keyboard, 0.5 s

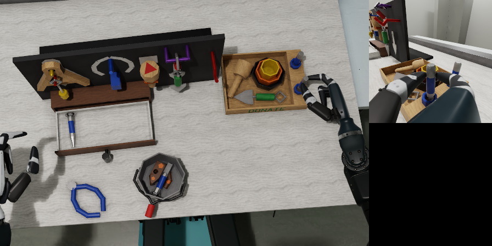R 297 1123 464, -80 1 60, 60 -3 80, 13, tips -7 77 198, 0 109 196, -12 80 139, -35 88 135, -57 99 133. L -327 988 273, 66 35 67, -41 -58 71, 27, tips -16 83 184, -7 163 173, 5 111 123, 28 117 119, 51 127 115. Camera 1231, 0 95 30, 100 0 0

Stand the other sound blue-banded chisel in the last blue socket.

R> f6 i1 z7 L> z5
